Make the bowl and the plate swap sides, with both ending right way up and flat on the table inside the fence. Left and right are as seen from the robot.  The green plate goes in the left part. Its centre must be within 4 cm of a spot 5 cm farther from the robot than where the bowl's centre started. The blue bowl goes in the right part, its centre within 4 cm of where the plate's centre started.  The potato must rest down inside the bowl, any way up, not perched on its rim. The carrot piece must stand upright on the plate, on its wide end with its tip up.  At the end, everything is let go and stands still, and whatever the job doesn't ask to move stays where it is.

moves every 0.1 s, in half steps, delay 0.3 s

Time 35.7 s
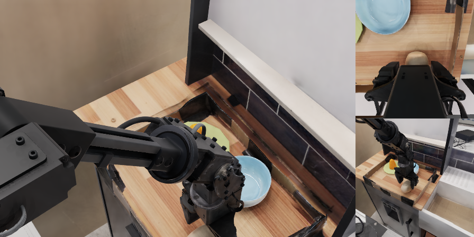C551 R509647323502600502446500584052

R499504498499500503490
R499504498500500500491
R499504498498500501491
R506484499
R511466499
R511454499
R512446503
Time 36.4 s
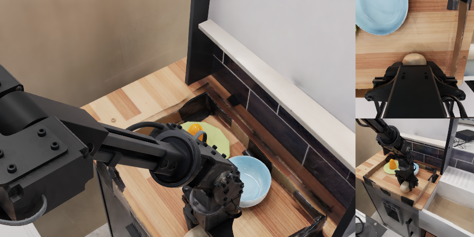C551 R508648322501600500447500585036

R508462503
R510482502
R509492500
R507492501
R506494499
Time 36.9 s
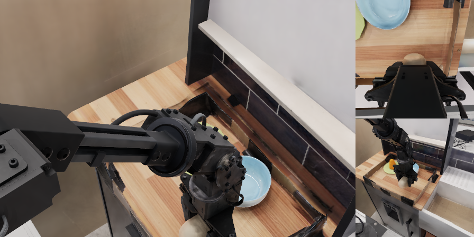C551 R508642322499600499447500585036

R509494500
R506494499
R503496501
hold
hold
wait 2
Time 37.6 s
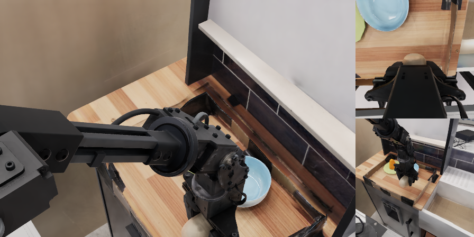C551 R509641322500600500447500585036

R501478506
R502456514
R519460540503496496490
R532476558
R531486561
R528504560497494504490
R530512563497494504490
R530518565
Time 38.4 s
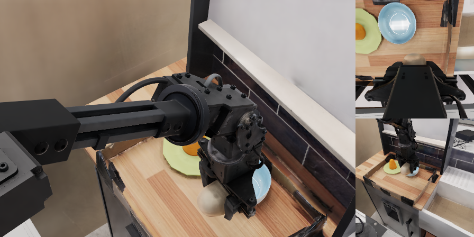C551 R515632331501600502447499585036

R515516542
R503532525
R499542516498496501490
R499546516
R500538513
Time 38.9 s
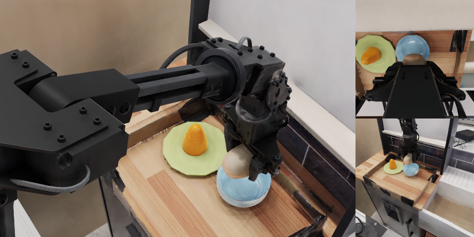C551 R521634342500600501446499584036

R499532512
R498526510
R498520510
R495518504
R492520502
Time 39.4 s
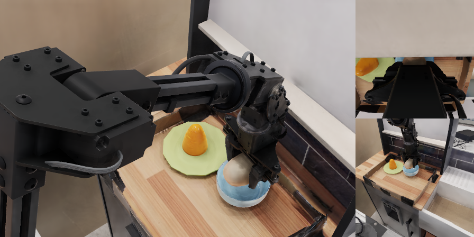C551 R522641344500600500445500584036

R489520501
R488522499
R488518499499498503514
R489512501499498503509
R492510502498498501505
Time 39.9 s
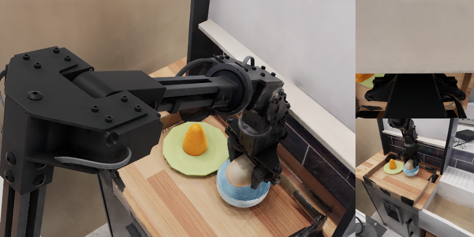C551 R523643345502600502445499584036

R492510502
R489510501
R492508502
R493508499
R496504500
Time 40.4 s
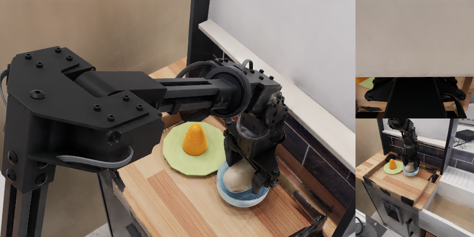C551 R523644345502600502445499583045

hold
hold
hold
hold
hold
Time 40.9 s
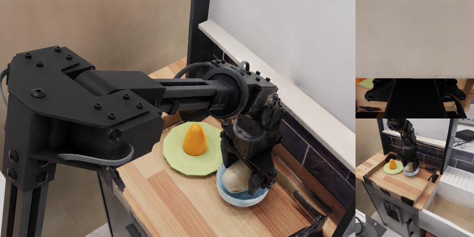C551 R522645345501600501444500583045

R505468497
R510434498
R493418490500500500511
R479412488505502496511
R482442491505502496507
R494474496
R499492498
hold
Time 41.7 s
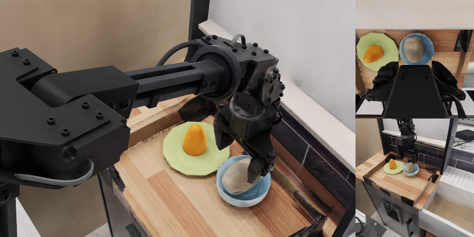C551 R519630343501600502444499583054

R500498496
R500498496
hold
hold
hold
hold
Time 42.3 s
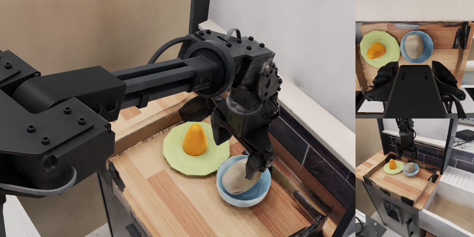C551 R518630342501600502444499583054

hold
hold
hold
hold
hold
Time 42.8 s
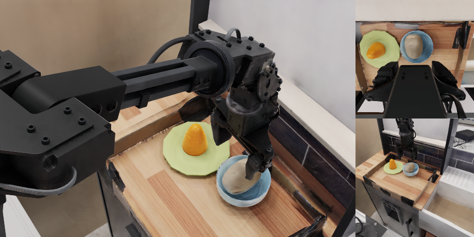C551 R518630342501600502444499583055

hold
hold
hold
hold
hold
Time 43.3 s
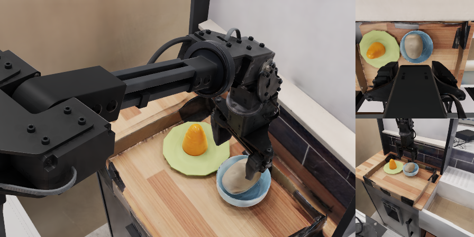C551 R518630342501600502444499583055

done
